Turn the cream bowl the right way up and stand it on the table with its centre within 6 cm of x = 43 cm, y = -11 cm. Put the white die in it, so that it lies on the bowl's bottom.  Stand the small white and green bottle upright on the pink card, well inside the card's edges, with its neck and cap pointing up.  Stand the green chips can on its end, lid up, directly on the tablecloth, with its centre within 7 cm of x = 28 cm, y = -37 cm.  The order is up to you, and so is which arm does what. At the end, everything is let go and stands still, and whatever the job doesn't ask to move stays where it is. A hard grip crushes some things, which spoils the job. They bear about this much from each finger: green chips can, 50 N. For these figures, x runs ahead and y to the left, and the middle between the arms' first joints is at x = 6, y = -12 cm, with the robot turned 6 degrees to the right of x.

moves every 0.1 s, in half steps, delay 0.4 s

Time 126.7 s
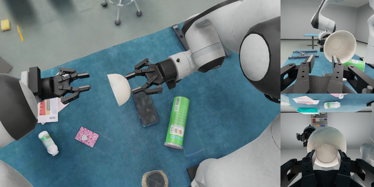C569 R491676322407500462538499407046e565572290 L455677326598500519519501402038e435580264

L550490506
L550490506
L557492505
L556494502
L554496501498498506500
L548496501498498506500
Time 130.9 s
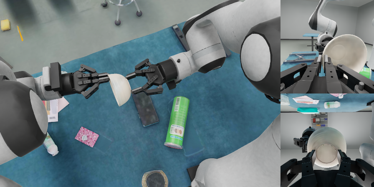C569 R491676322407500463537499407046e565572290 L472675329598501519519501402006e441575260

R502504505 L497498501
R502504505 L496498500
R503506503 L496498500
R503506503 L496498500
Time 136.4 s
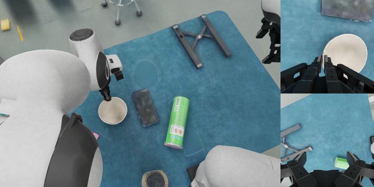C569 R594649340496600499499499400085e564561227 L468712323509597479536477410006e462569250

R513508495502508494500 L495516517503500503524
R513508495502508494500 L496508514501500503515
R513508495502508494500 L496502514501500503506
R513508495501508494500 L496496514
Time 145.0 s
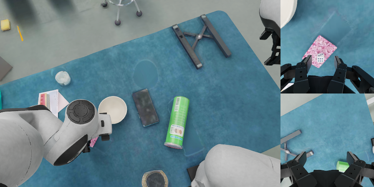C569 R597650339500600500495500400085e562562226 L447718283480598497515500401048e448560228

L492514514
L494512515
L494510513
L494510513
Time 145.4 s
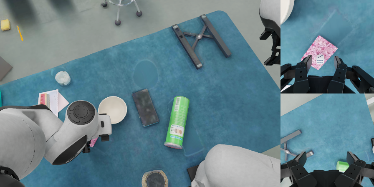C569 R597650339500600500495500400085e562562226 L447720283480598497515499401048e449561231

L494510513
L494510513
L494510513
L495510511
L497510507
L498506504
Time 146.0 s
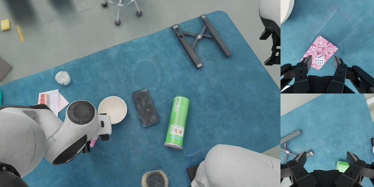C569 R597650339500600500495500400085e562562226 L447720283480598496515500401048e449561232

hold
hold
hold
L503498499
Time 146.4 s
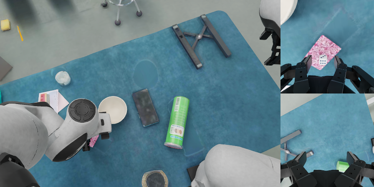C569 R597650339500600500495500400085e562562226 L446721285479598496516500401048e449562235

L503498499
L503498499
L503498499
L503498499
L503498499
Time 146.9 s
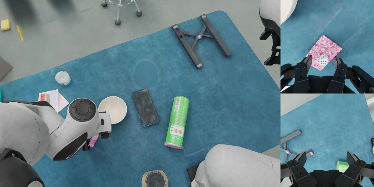C569 R597650339500600500495500400085e562562226 L446722285479598496517499401048e450562236

hold
L503498499500502500460
L503498499500502500460
L503498499500502500460
L501498498500502500466
L501498498500500500475
L501498498500500500484
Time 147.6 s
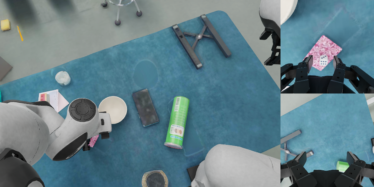C569 R597650339500600500495500400085e562562226 L446722285479598496516499401039e450562236

L501498498500500500484
L501498498500500500484
hold
hold
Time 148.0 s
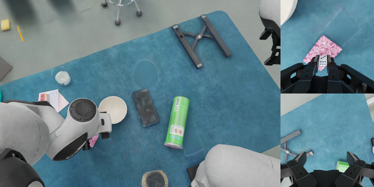C569 R597650339500600500495500400085e562562226 L446722285479598496516500401016e450562235

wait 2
L505476498
L509454499
L517414501
L522382499498504499490
L546374515498518499490
L566380529499530497490
L575418539498538499490
L575454548496540500490
L560482543493536501490
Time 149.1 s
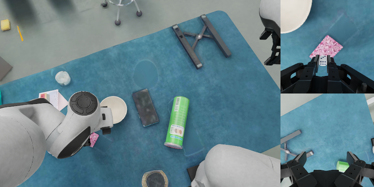C569 R597650339500600500495500400085e562562226 L448712288478598497516500401016e448559225

L557498549490536502490
L559506556489538504490
L552510555489534504490
L556520561490536502490
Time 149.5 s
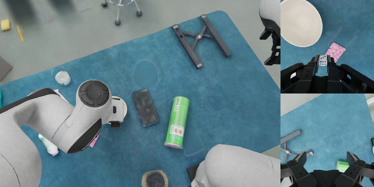C569 R597650339500600500495500400085e562562226 L459699295480598504499504400016e446558212

L559530565490536502490
L550532556493530501490
L537558546494524499490
L522576536494518499490
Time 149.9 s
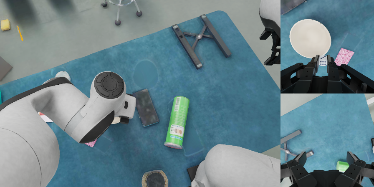C569 R597650339500600500495500400085e562562226 L468698302479598507482503402016e449558218

L509572524494512499490
L500572520495508502490
L494564519497508501490
L490558518
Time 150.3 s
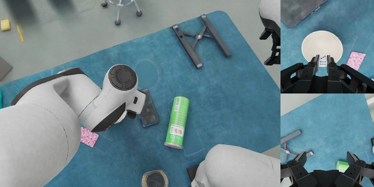C569 R597650339500600500495500400085e562562226 L474702309480598509469502405016e455560227

L488550517
L489538515
L492532514
L492528514
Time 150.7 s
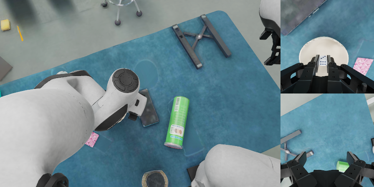C569 R597650339500600500495500400085e562562226 L475711310480598508465500406016e459563236

L492528514
L492524514
L492526514
L492528514
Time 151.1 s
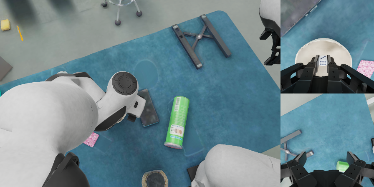C569 R597650339500600500495500400085e562562226 L474716311480598508464500407016e461565241

L493528512
L493524512
L493518510
L495514511500498500516
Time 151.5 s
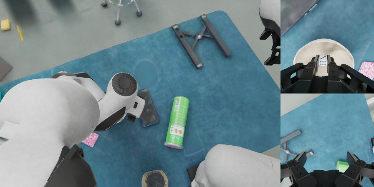C569 R597650339500600500495500400085e562562226 L474718311480598508464500407016e462566243

L495510511500498500516
L495510511500498500516
L496510509500500500508
L494510508
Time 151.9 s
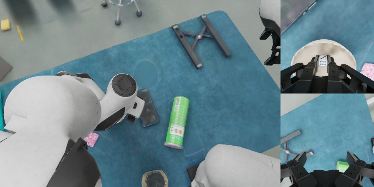C569 R597650339500600500495500400085e562562226 L474720311480598508464500407016e463567245

L494510508
L494510508
L494510508
L494510508
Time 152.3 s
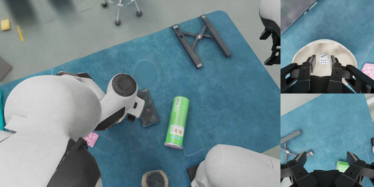C569 R597650339500600500495500400085e562562226 L474720311480598508464500407032e463567245

L496510509
L498508506
L501504503
L504502502
L504500500
L504500500
L504500500
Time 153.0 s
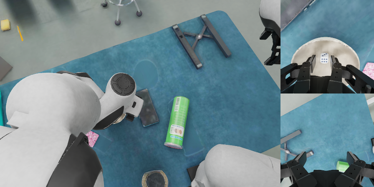C569 R597650339500600500495500400085e562562226 L472721312480598508464500407032e463567246

L504500500
L504500500
L504500500
hold
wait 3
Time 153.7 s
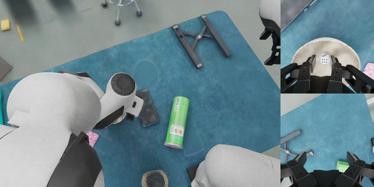C569 R597650339500600500495500400085e562562226 L473721312480598508464500407032e463568247

hold
L503476499
L508452497
L510408491
L511370485
L480374470496508500540
L450392454494516499540
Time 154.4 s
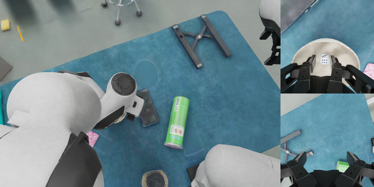C569 R597650339500600500495500400085e562562226 L474721313480598508464501407032e463567246

L427424438490518498536
L410458426488520497527
L405478422486522496518
L405490422487524494509
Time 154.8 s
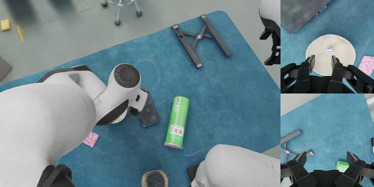C569 R597650339500600500495500400085e562562226 L475707315480597510463502407040e458563236

L434492437491518496500
L438492443493520495500
L437492444493524495500
L425494442493526495500
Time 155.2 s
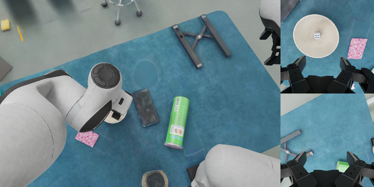C569 R597650339500600500495500400085e562562226 L462701309480598508455498411072e451559225

L441494450496520494500
L439494450497522492500
L437494449497524492500
L429496443496526494500
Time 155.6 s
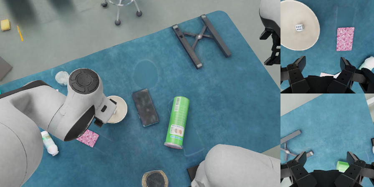C569 R597650339500600500495500400085e562562226 L451701303481598505448495415072e447558219

L449496452499522493500
L447498451499522493500
L445498450497524492500
L433500447497526492500
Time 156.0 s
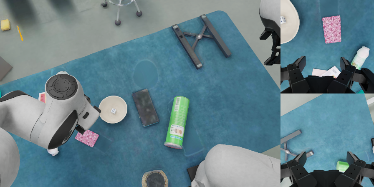C569 R597650339500600500495500400085e562562226 L439701298482598504441493419072e444558214

L452498455497522492500
L454498456499522493500
L461498459499522493500
L463500460499522493500
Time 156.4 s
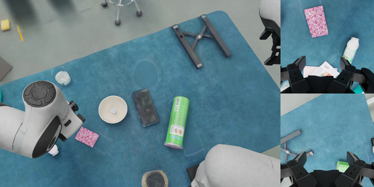C569 R597650339500600500495500400085e562562226 L428701293483599503435491425072e441558210

L468500462499520493500
L477500466499518493500
L487502470499516493500e481508459
L492502473499514493500e480508461
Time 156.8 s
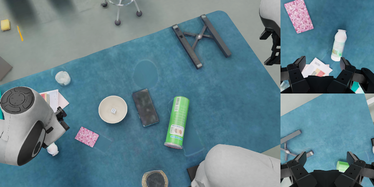C569 R597650339500600500495500400085e562562226 L418701289484599503429490430072e439559206

L498502475499512493500
L504500480499512493500
L508500482499512493500
L508500482499514493500
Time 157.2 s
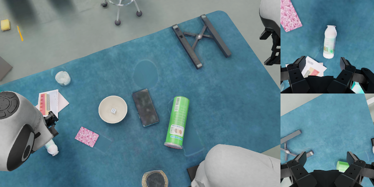C569 R597650339500600500495500400085e562562226 L411701286485599502425490434072e438559204

L508500482498512495500
L511500485498510495500
L514500487500510496500
L516500487498508495500
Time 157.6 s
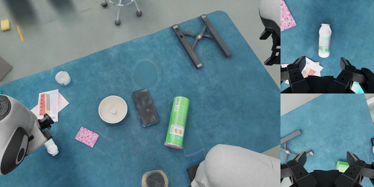C569 R597650339500600500495500400085e562562226 L408701284486599502424490436072e437559202

L516500487498508495500
L516500487499508493500
L516500487499508493500
L518500488501506494500
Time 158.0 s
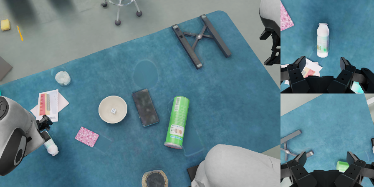C569 R597650339500600500495500400085e562562226 L407701283485599502423490437072e436560202

L520500489501506494500
L520500489500506496500
L520500489500506496500
L520500489500506496500
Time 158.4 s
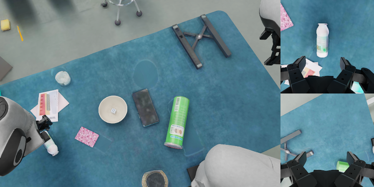C569 R597650339500600500495500400085e562562226 L407701283486599502422490438072e436560202

L520500489499506493500
L520500489499506493500
L520500489498506495500
L518502488498504495500
L518502488498504495500
L517502490498504495500
L517502490498504495500
L517502490498504495500
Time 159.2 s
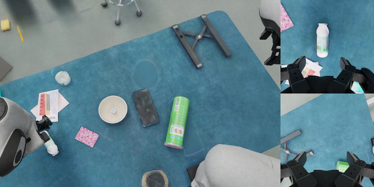C569 R597650339500600500495500400085e562562226 L407701283486599503422491438072e436560201

L519514486499506502500
L519526482501506509500
L521548476504504521500
L517564475504502530500
L517560477503500523500
L517564481499498513500
L511558490499498506500
L504554495500498504500
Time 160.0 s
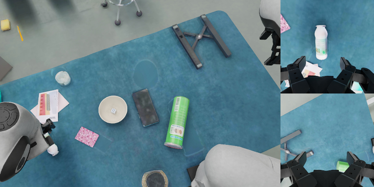C569 R597650339500600500495500400085e562562226 L408703281478597505421485441072e437559203

L500548500500498504500
L499542502
L500532504
L499528506
